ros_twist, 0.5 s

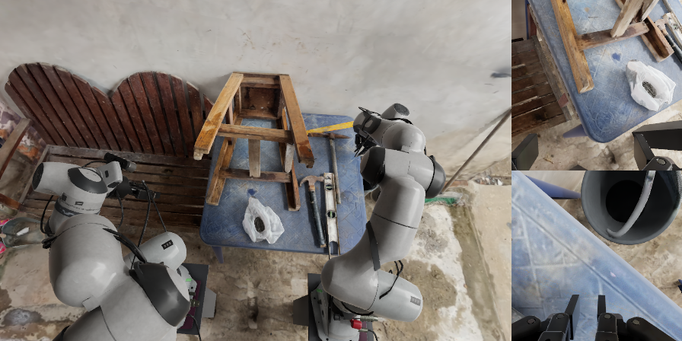R 685 -475 64, 2 15 -99, -77 -63 -11, 20. L 274 380 360, 28 -49 -83, -42 -83 35, 88. Camera -90 3 1292, 45 2 -89, 8 -100 2

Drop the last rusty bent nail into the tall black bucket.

right_twist: {linear: {x: -0.011, y: 0.143, z: 0.024}, angular: {x: 0.06, y: 0.13, z: 0.02}}
right_gripper: {position: 0.021}
left_twist: {linear: {x: 0.000, y: 0.000, z: 0.000}, angular: {x: 0.00, y: 0.00, z: 0.00}}
left_gripper: {position: 0.088}
